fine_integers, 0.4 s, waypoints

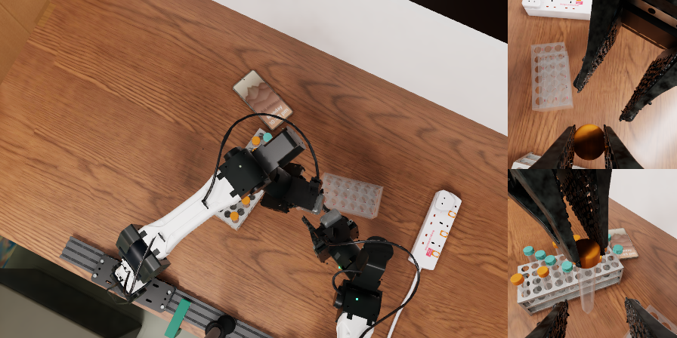R 327 -75 240, 46 82 -35, 88 -48 1, 39. L 340 -40 269, 2 -64 -76, -100 -7 4, 20. Camera 159 -11 1470, 16 8 -98, 44 -90 0
32724,-7516,24010,-18910,-11281,-13164,3884,33966,-3950,26949,18871,-17345,6525,2025

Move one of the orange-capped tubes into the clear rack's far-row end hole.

33524,-6423,23357,-19305,-10934,-12911,3764,33799,-5474,27177,17364,-18073,6669,1542
